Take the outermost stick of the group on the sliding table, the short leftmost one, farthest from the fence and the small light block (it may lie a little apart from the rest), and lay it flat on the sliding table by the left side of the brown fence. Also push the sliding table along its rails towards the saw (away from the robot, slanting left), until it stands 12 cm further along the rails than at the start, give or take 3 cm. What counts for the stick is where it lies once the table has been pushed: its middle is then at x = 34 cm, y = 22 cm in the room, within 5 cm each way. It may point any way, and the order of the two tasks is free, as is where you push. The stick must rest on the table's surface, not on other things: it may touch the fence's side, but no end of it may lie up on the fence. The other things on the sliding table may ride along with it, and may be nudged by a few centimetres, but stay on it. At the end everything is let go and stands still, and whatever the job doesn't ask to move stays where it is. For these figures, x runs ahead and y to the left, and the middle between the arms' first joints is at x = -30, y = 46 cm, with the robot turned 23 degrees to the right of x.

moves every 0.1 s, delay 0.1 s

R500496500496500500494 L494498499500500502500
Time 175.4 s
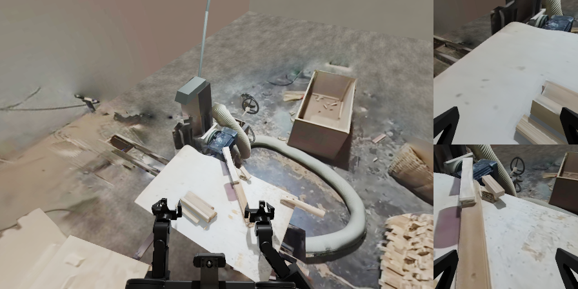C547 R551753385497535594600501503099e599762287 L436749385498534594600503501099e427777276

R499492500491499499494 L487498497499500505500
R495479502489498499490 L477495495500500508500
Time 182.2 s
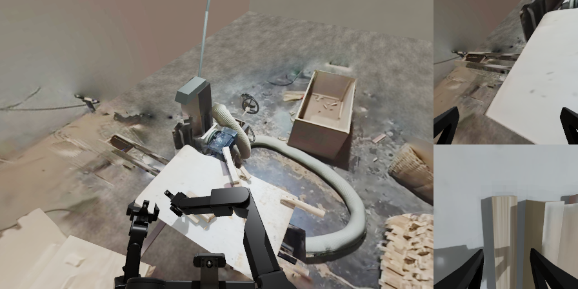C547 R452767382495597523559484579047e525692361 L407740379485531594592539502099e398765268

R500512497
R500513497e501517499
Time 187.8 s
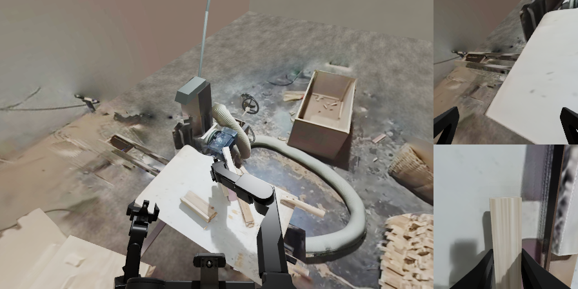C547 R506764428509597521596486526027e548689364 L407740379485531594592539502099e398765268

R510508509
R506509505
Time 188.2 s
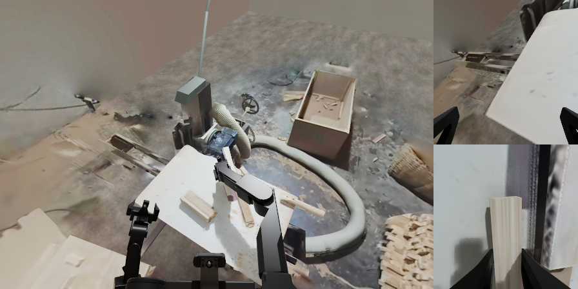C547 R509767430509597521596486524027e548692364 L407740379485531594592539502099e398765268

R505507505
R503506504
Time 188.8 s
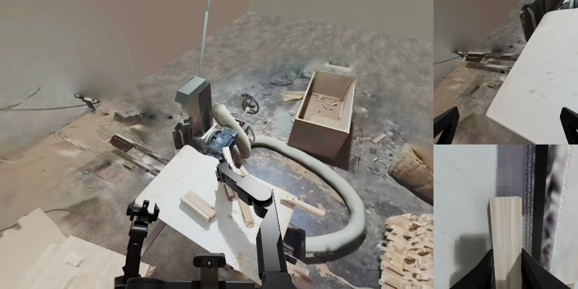C547 R511771431510597521596486523027e548694363 L407740379485531594592539502099e398765268

R498499502
R498499501
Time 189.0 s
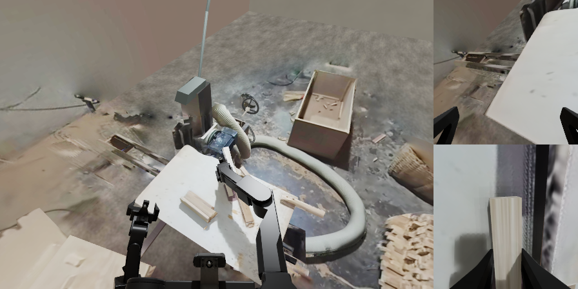C547 R511771431510597521596486523027e548694363 L407740379485531594592539502099e398765268

R498499501
R498499501
R498499501
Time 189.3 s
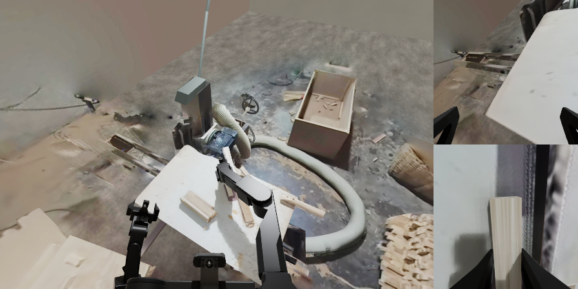C547 R511771431510597521596485523027e547694363 L407740379485531594592539502099e398765268

R499499501
hold
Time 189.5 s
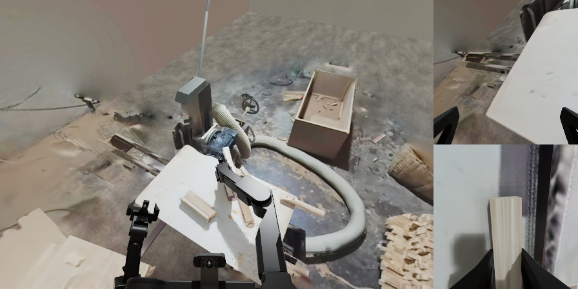C547 R510771431510597521596485523027e547694363 L407740379485531594592539502099e398765268

hold
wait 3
R500499501500500500518
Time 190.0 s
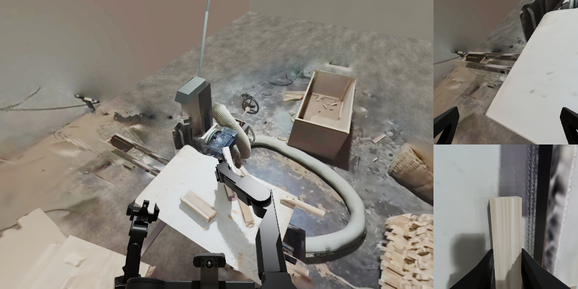C547 R511771431510597521596485523027e547694363 L407740379485531594592539502099e398765268

R500499501500500500518
R500499500500500500515
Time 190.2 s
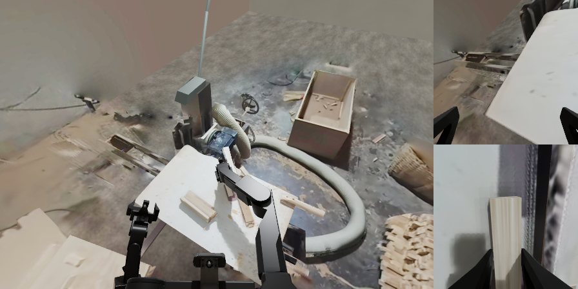C547 R511771432511597521596485523041e547694363 L407740379485531594592539502099e398765268

hold
hold
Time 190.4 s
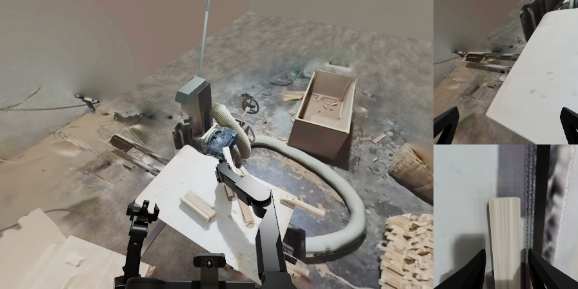C547 R511771432511597521596485523043e547694363 L407740379485531594592539502099e398765268

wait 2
R500494499
R500488498
R503478489
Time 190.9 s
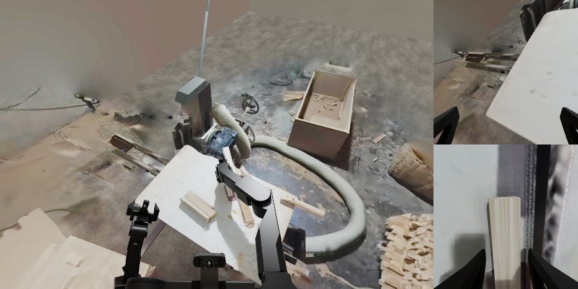C547 R510771431511597520596485523043e547693363 L407740379485531594592539502099e398765268

R509468483
R517472476500498504514
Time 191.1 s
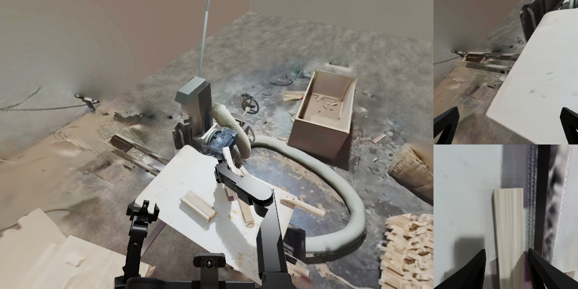C547 R512766428512597521596484522043e553690363 L407740379485531594592539502099e398765268

R518481471500498507514
R515489466499498509508
